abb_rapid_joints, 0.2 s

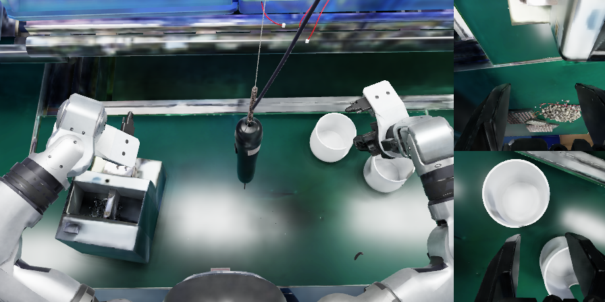R joints -76 -76 52 16 72 73 22, 335 -251 118, 38 16 -91, 38 -92 0, 39. L joints -120 77 -104 -5 -1 25 -92, 292 250 180, 10 39 -92, -98 21 -1, 55. Camera 15 1 868, 37 0 -93, -1 -100 0
T_ROB_R: MoveAbsJ [-75.5,-76.0,52.4,16.2,71.6,73.0,22.0], vmax, fine, tool0;
T_ROB_R: g_MoveTo 39.1;
T_ROB_L: MoveAbsJ [-119.8,77.2,-104.4,-5.2,-0.7,24.7,-91.7], vmax, fine, tool0;
T_ROB_L: g_MoveTo 55.1;

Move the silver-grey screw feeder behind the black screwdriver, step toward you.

T_ROB_R: g_MoveTo 40.4;
T_ROB_L: MoveAbsJ [-121.7,78.9,-106.6,-19.2,-4.2,39.1,-91.9], vmax, fine, tool0;
T_ROB_L: g_MoveTo 53.8;
